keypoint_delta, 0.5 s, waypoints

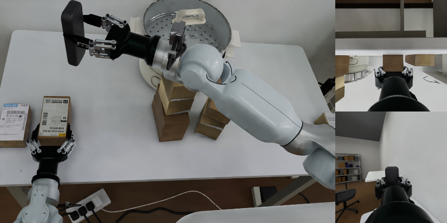R -125 511 531, -97 -1 24, 24 0 97, 62. L -202 859 476, -9 11 99, -100 1 -9, 77. Camera 915, 13 83 54, 99 -16 0

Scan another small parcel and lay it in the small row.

R500501500510498538491498460 L499523490503506500493506500
